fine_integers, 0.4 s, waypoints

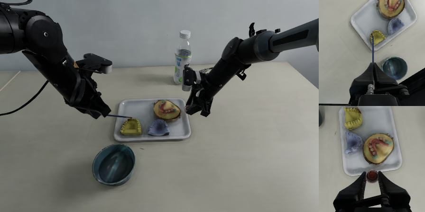R 382 -125 62, 6 44 -90, 99 -12 0, 30. L 282 145 158, 17 -11 -98, -61 -79 -2, 3. Camera -7 -18 464, 71 0 -71, -2 -100 -2
38182,-12467,6219,-20958,-18585,-4897,3044,28173,14456,15832,29141,-9952,2965,286

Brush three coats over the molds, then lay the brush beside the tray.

38166,-12449,6253,-20995,-18532,-4923,1964,26484,14500,15767,29074,-10044,2926,0
